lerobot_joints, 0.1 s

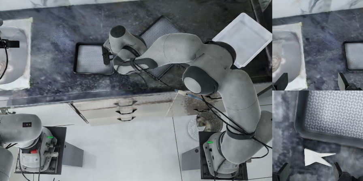R joints 39 45 13 -94 -13 135 -43, 427 56 32, -3 -2 -100, 98 18 -3, 79. L joints 7 -64 5 -163 -2 128 12, 349 518 406, 49 -1 -87, -2 -100 0, 89. Camera -148 -22 1326, 32 0 -95, 3 -100 1
{"right_j1.pos": 38.8, "right_j2.pos": 44.9, "right_j3.pos": 13.3, "right_j4.pos": -94.1, "right_j5.pos": -12.8, "right_j6.pos": 135.5, "right_j7.pos": -43.3, "right_grip.pos": 89, "left_j1.pos": 7.2, "left_j2.pos": -64.1, "left_j3.pos": 4.7, "left_j4.pos": -163.4, "left_j5.pos": -1.7, "left_j6.pos": 127.7, "left_j7.pos": 11.5, "left_grip.pos": 99}

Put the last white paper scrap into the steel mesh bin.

{"right_j1.pos": 39.9, "right_j2.pos": 48.3, "right_j3.pos": 12.1, "right_j4.pos": -91.8, "right_j5.pos": -14.0, "right_j6.pos": 138.1, "right_j7.pos": -42.9, "right_grip.pos": 89, "left_j1.pos": 7.2, "left_j2.pos": -64.1, "left_j3.pos": 4.7, "left_j4.pos": -163.4, "left_j5.pos": -1.7, "left_j6.pos": 127.7, "left_j7.pos": 11.5, "left_grip.pos": 100}
